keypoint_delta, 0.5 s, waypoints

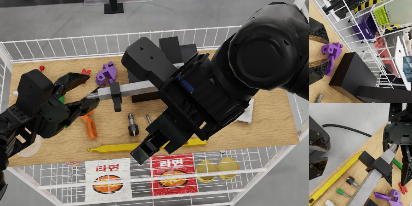R -24 640 209, -42 91 -3, 58 30 75, 11. L -141 707 383, 51 48 71, 76 14 -64, 31. Camera 774, 0 90 43, 100 0 0

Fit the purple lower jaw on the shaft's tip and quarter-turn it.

R500500500503501503497499496 L500503508498509495494501503
